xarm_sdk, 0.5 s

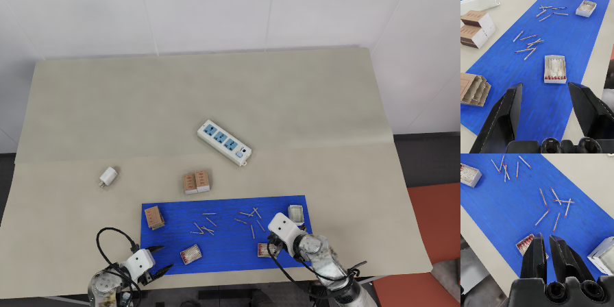R 277 -96 86, 38 52 -76, 80 -60 -1, 7. L 228 178 63, 48 -71 -51, -85 -52 -7, 48. Camera 60 19 1020, 44 -1 -90, 0 -100 1
right.set_servo_cartesian([277.2, -96.4, 86.4, -179.4, -40.2, 52.9])
right.set_gripper_position(72)
left.set_servo_cartesian([228.5, 178.3, 63.2, -171.7, -58.9, -65.8])
left.set_gripper_position(497)

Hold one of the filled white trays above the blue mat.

right.set_servo_cartesian([277.1, -95.6, 85.5, -179.6, -39.5, 52.9])
left.set_servo_cartesian([227.1, 161.8, 43.5, -178.5, -60.9, -63.6])
left.set_gripper_position(492)
